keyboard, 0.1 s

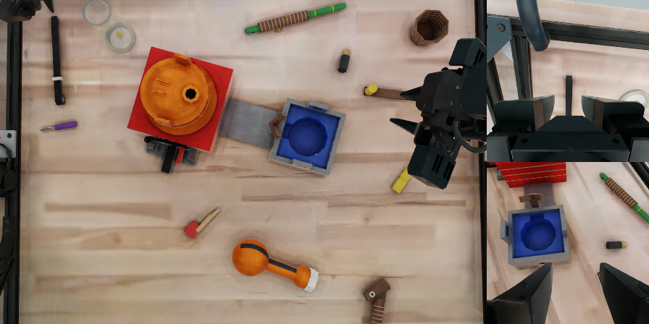R 221 654 100, -57 79 22, 39 3 92, 35. L -361 804 303, 3 97 -23, 99 0 11, 35. Camera 865, -1 100 4, 100 1 0

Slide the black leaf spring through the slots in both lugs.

R> x1 L> f4 s1
